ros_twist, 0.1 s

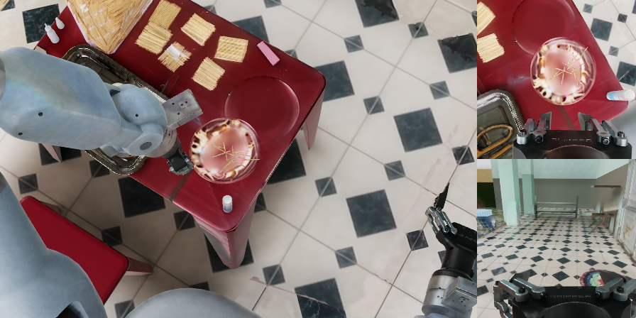R 547 -221 158, 96 11 -24, 12 -99 2, 103. L 340 280 107, 16 -10 -98, -49 -87 0, 42. Camera 122 26 1210, 23 14 -96, 52 -85 0

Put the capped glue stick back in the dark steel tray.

right_twist: {linear: {x: 0.000, y: 0.000, z: 0.000}, angular: {x: 0.00, y: 0.00, z: 0.00}}
right_gripper: {position: 0.103}
left_twist: {linear: {x: -0.039, y: -0.133, z: -0.001}, angular: {x: 0.00, y: 0.00, z: 0.00}}
left_gripper: {position: 0.042}
